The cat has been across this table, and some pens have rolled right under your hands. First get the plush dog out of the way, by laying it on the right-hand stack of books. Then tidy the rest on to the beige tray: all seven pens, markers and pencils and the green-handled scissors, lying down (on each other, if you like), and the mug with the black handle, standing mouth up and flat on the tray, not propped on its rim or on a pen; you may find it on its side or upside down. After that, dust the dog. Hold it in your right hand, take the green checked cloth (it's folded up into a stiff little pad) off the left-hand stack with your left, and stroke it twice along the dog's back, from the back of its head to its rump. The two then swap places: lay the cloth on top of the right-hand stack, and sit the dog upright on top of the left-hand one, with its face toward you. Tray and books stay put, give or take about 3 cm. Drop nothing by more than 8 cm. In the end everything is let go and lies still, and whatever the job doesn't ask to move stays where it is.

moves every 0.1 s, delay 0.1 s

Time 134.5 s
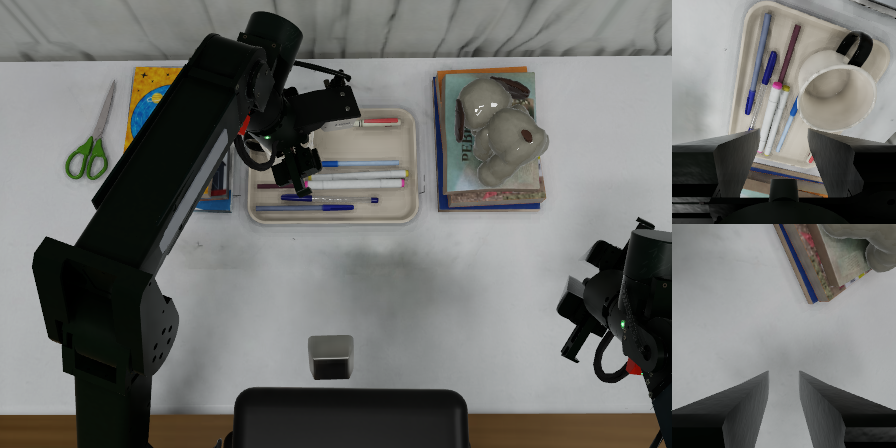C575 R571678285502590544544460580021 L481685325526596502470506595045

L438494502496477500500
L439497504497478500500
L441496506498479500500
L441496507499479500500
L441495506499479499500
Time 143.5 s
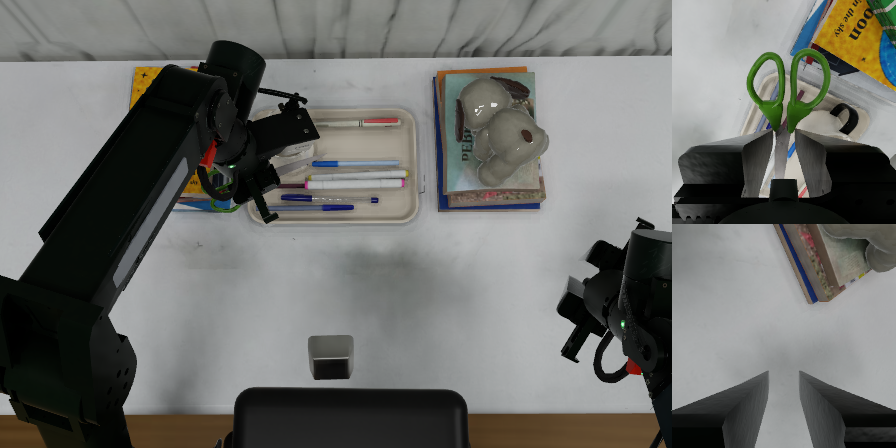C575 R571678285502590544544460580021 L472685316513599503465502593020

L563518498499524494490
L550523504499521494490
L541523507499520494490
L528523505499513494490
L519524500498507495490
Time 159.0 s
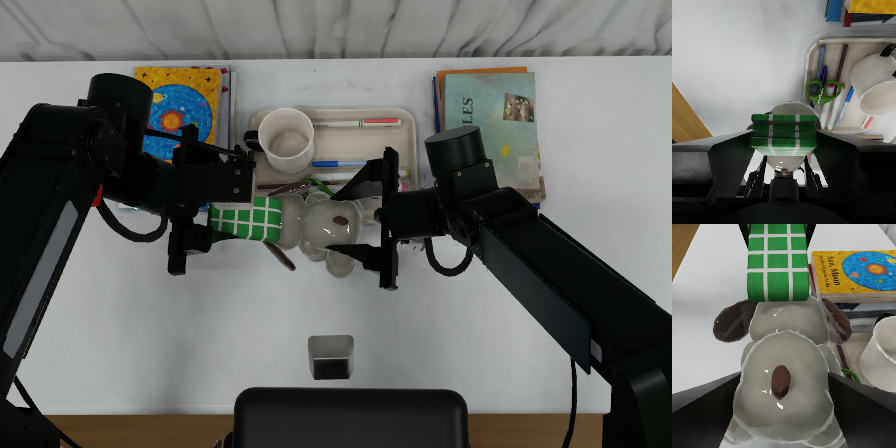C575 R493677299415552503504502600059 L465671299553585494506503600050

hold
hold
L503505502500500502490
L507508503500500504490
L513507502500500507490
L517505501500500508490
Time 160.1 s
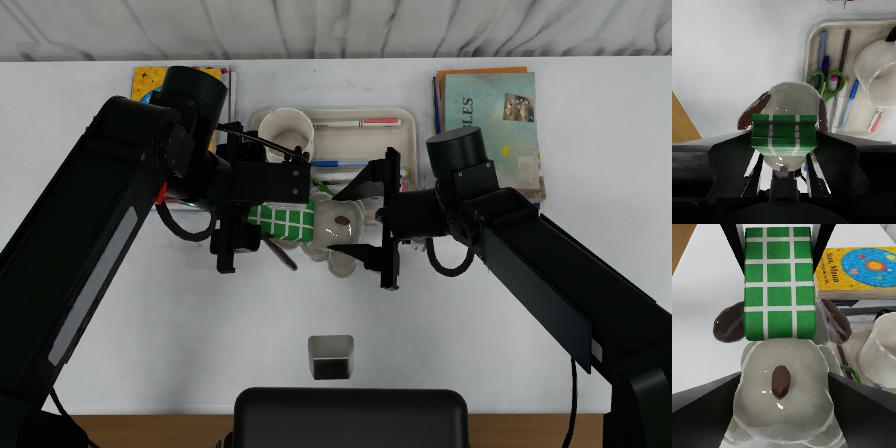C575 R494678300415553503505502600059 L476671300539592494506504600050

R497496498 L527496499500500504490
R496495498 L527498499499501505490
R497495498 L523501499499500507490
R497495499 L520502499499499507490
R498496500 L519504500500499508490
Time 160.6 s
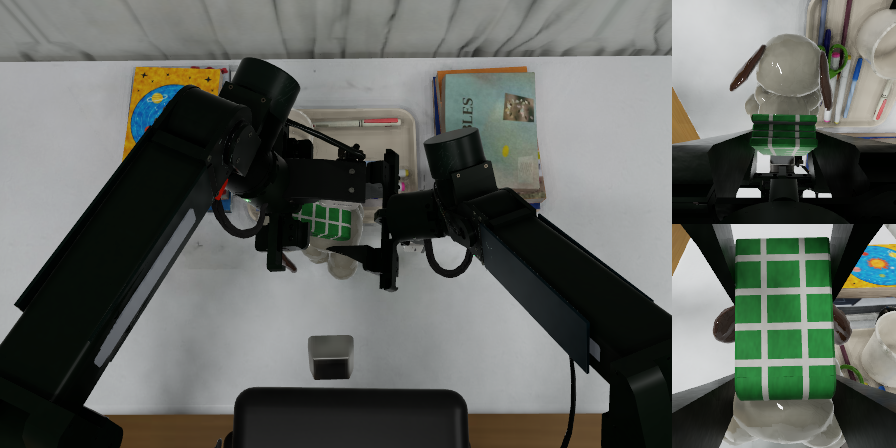C575 R493678299415553503505503600059 L488668300532594494506504600050

R499496500 L516501500500499507490
R502499502 L511498501500499508490
R504502504500502497490 L498483503500499505490
R505504504500502497490 L489472503
R505505503499502496490 L468483503500499495490
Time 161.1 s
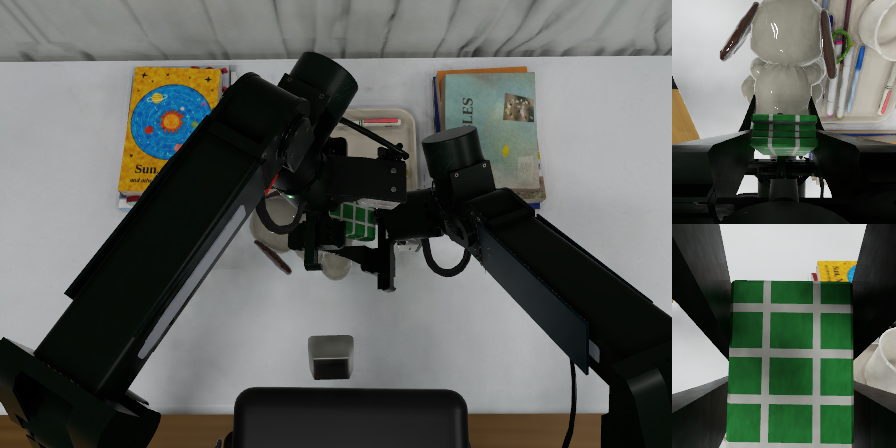C575 R492675298413549501502502600059 L494664299525597494506505600050

R506506502499502496490 L452499503500500487490
R506507502499503496490 L446508505500500484490
R505507503499503496490 L450509507502501483490
R505507503500503496490 L462509505502503484490
R506507503500503496490 L469509504503503486490
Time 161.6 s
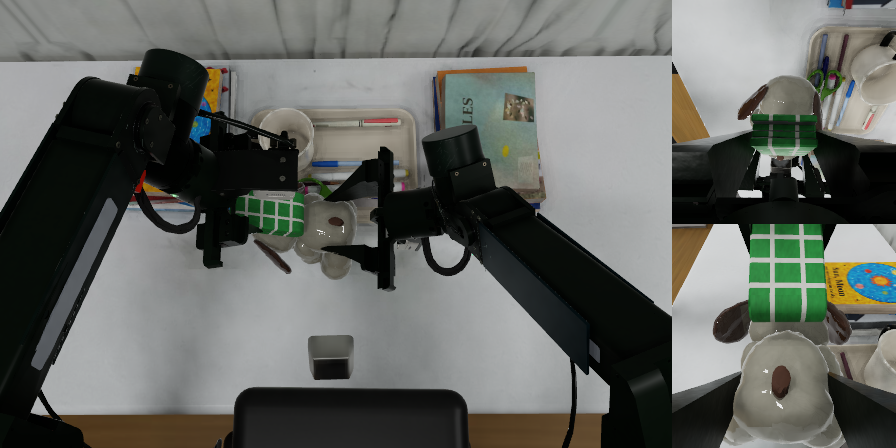C575 R491675299413549501502502600059 L471665300543590493502507600050

R506507503499503496490 L484514502503503491490
R506507502499503496490 L493519502502502496490
R506507502499502496490 L504517502502502500490
R505504502499502497490 L507516501501501503490
R503502502 L513510501501501505490
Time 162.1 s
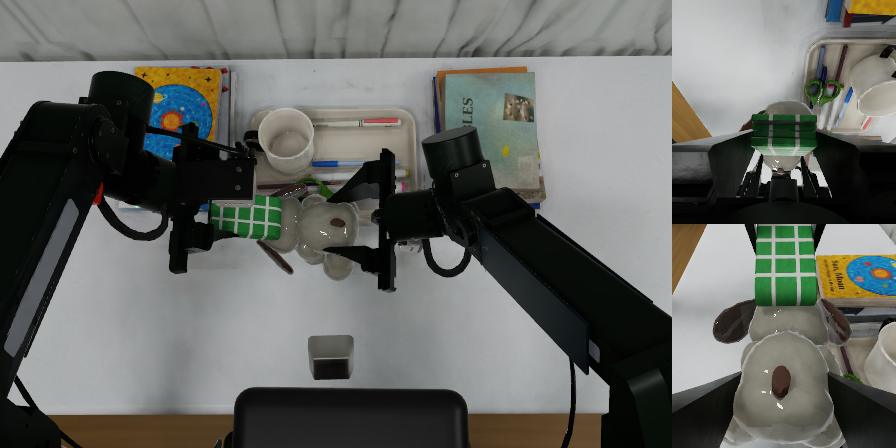C575 R492677299414552501503503600059 L466672300552585494505504600050

R501499502 L517505500500500507490
R500498502 L519503500500500509490
R501498502 L518502501500499509490
R501499503 L517500502500499509490
R501499502 L519497501500499507490
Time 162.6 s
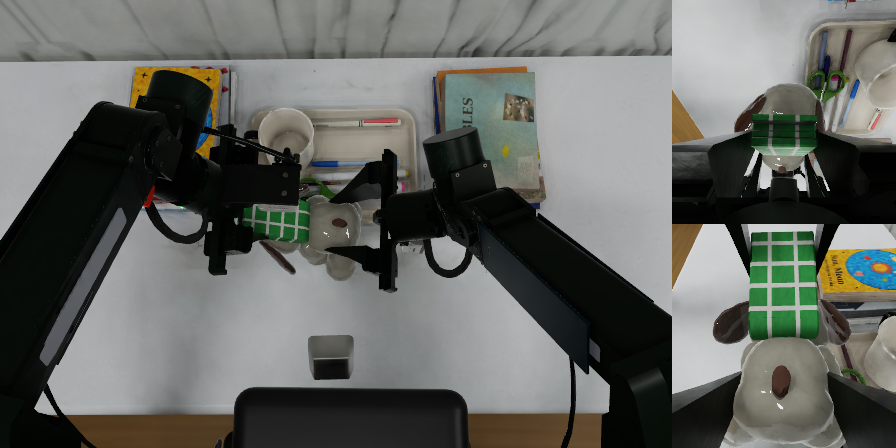C575 R493677299415553502504503600059 L475672300543590494506503600050

R499498500 L523496499500500505490
R498496500 L527496499499500504490
R497496500 L529497498499501504490
R496495499501498502490 L526499498499500505490
R497495499501498502490 L522501499499500507490
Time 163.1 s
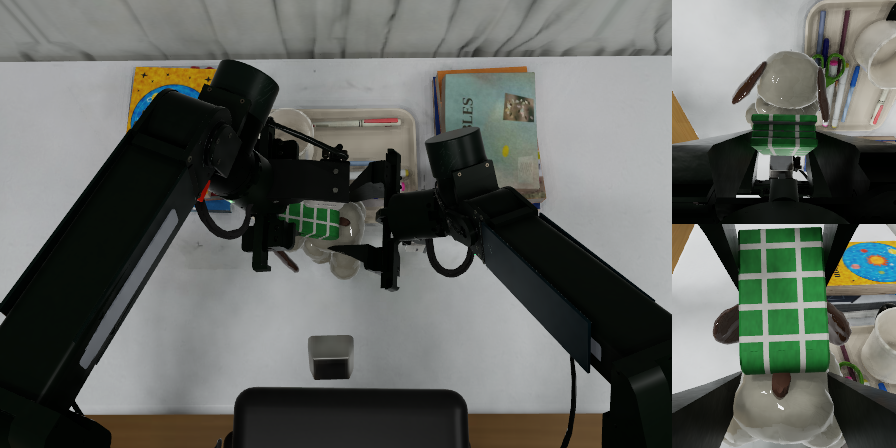C575 R494678299416554502505503600059 L485669300534594495506503600050

R498495500 L520503500499499508490
R499496501 L518503500500499508490
R500497502 L515502500500499508490
R503501504 L503487502500499506490
R504504503500502498490 L494472504500499503490
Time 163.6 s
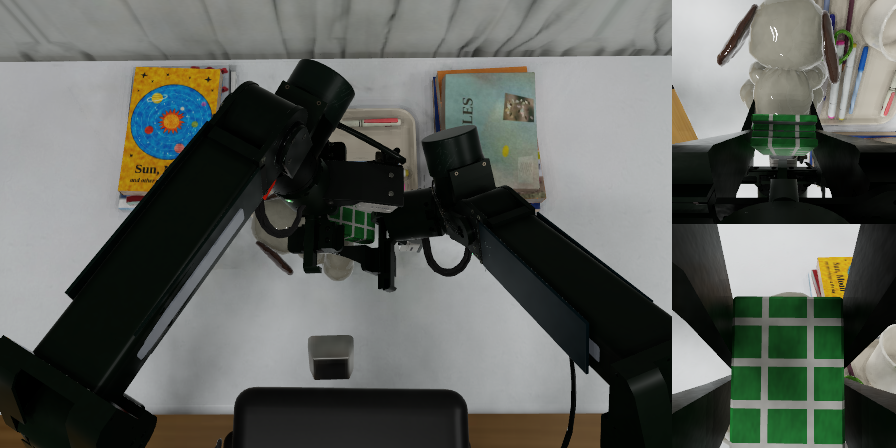C575 R492676298414550500502503600059 L495668299525597493507505600050

R504504502500502498490 L485467503
R504505502500502497490 L483470502
R504506501499502497490 L486479500
R504506501499502497490 L489486500
R504506501499502497490 L495494501
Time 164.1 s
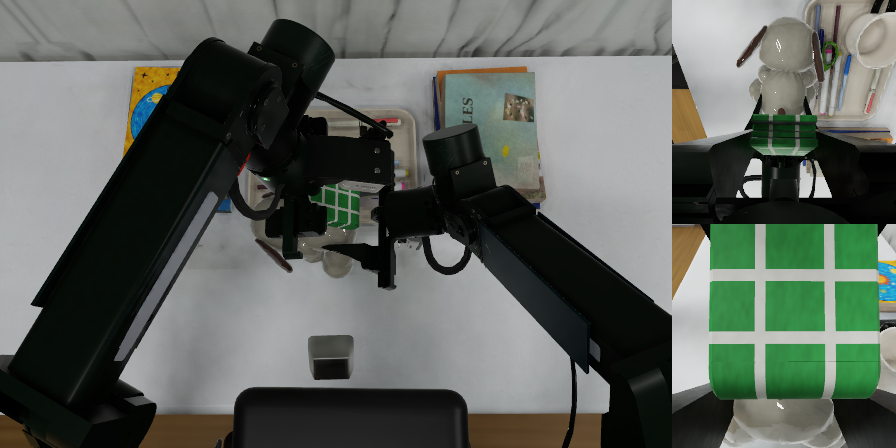C575 R492675299413550501502502600059 L489655300524597494504505600050

R504506501499502497490 L498498502
R504506501499502497490 L500501502
R504506501499502497490 L500501502
R503504500 L500501502
R502503500 L500501502
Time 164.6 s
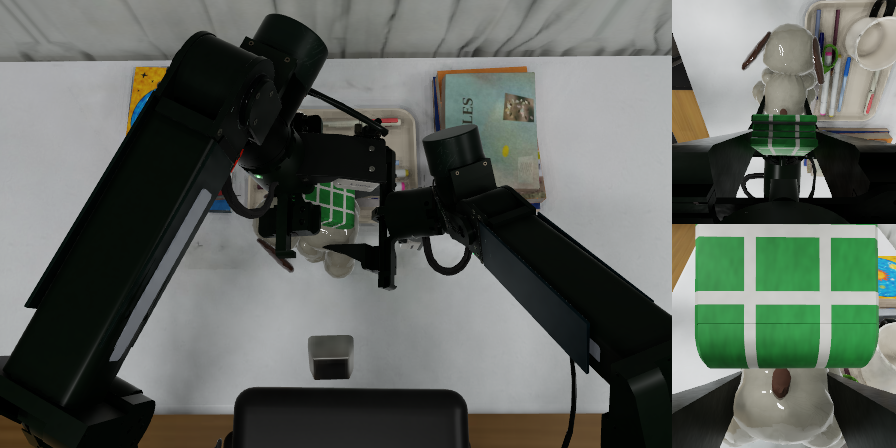C575 R492676299414551502503502600059 L488653300523597494505505600050

R502501500 L500501502
L500501502
L500501502
L500501502
L501501502
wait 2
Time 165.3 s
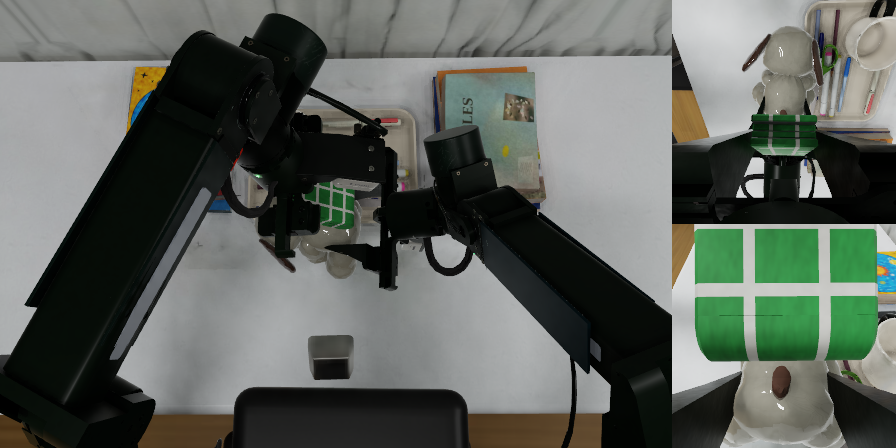C575 R493677299414552502504503600059 L488654300523597493505506600050

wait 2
R518501494500502500490
R535503487500505500490
R552502482501507500490 L511501514502500499490
R558501478501507501490 L521501529503500498490
R561501476501507501490 L531507536505500496490
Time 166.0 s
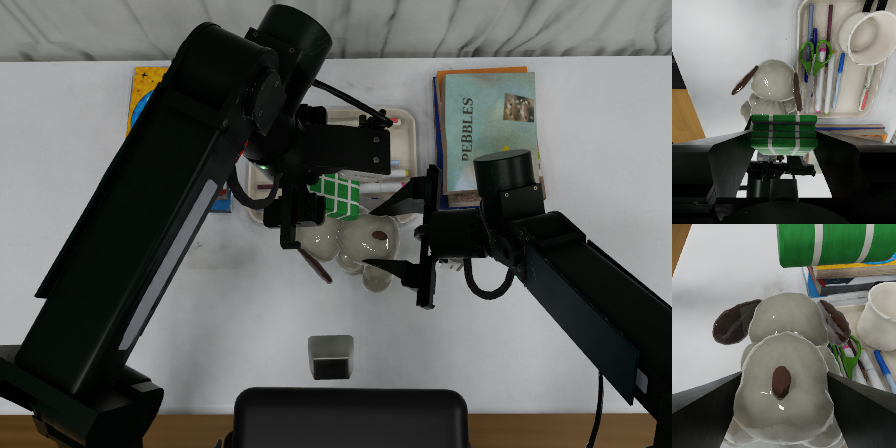C575 R508678294416553509513503599058 L491653304525597496505503600050

R560502474501506501490 L535512535506499495490
R560502473501506502490 L545520530503498488490
R560501473501506502490 L552528527500497482490
R555501474502505503490 L556533524498497479490
R550500474502504503490 L558535522497497479490
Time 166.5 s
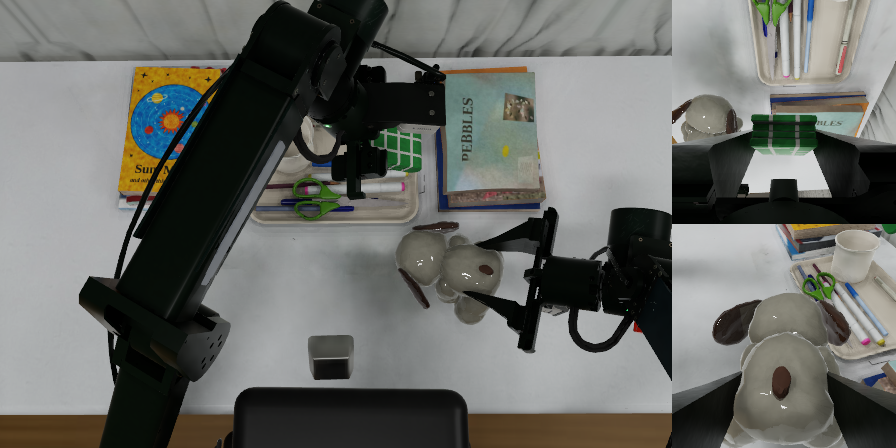C575 R540679284418553523528503596058 L511663320541591501504497600050

R540500478501503503490 L559536520496497480490
R532499483501502503490 L559536520496496480490
R521498488 L554531519498496480490
R514498491501500502490 L550527518500496480490
R506498495 L540524515501497483490
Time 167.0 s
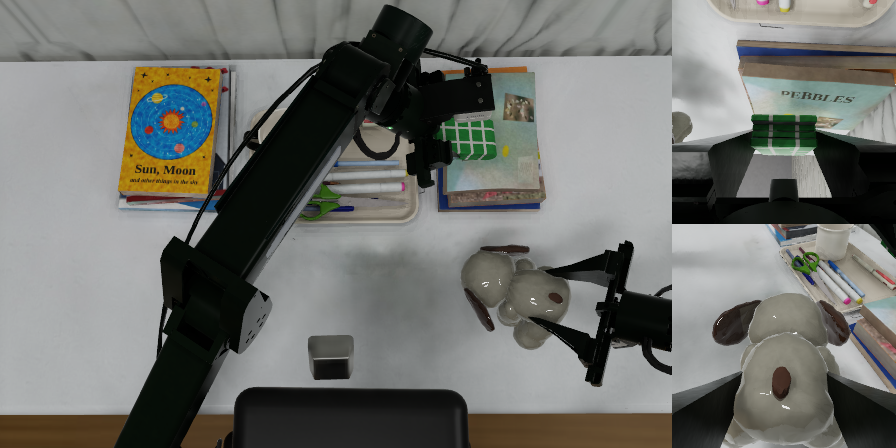C575 R558680277418550529534502594058 L537682329567574499499502600050

R501498497 L530525512501498487490
R499498498 L516520507501498493490
R499499498 L507516504500499497490
R499499499 L503508503
R499499499 L502503502
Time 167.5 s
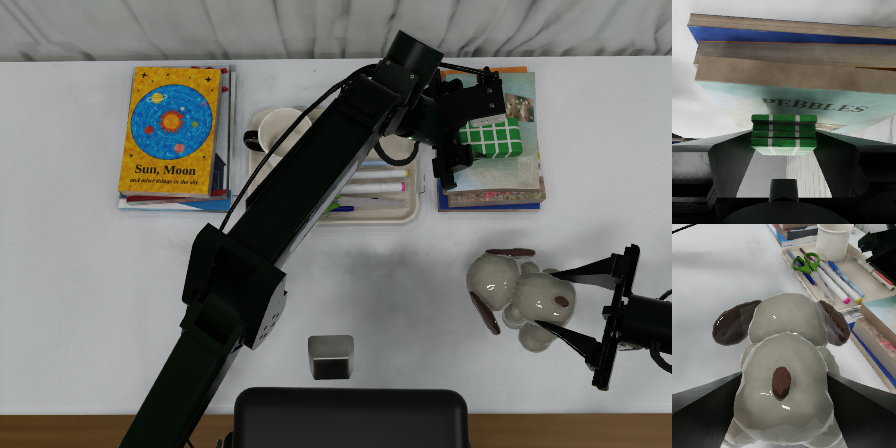C575 R560679276418549529534501594058 L547692332576564501497501600050

R499499499 L501501502
R499499499
R499499499
R498499499
R499499499
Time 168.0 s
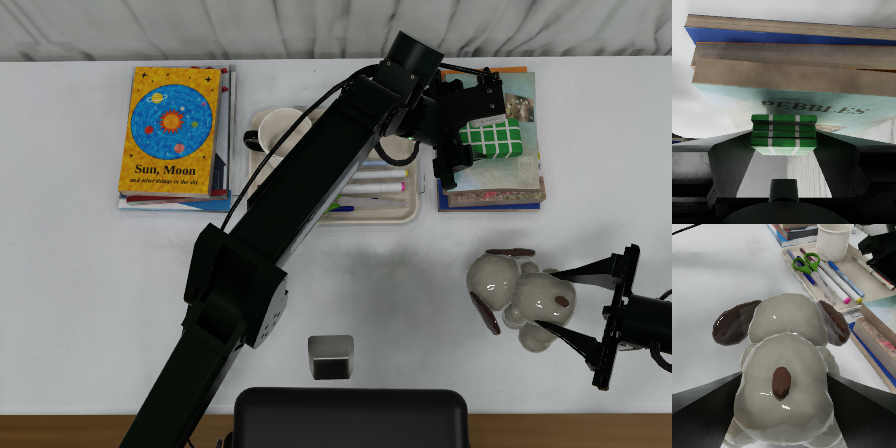C575 R560679276418549529534502594058 L547692332577564501497501600050

hold
hold
hold
hold
hold
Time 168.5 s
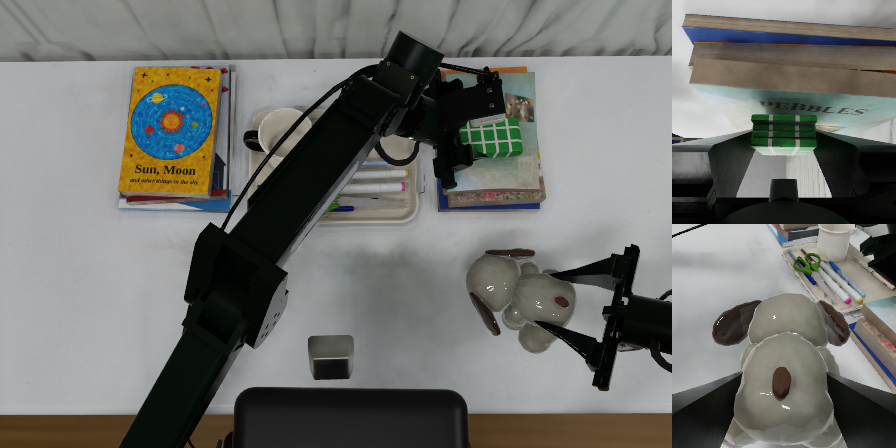C575 R559679276418549528534502594058 L547692333577564502497501600050

L500503500
L500506500
L500508500
L499509499
L499510499
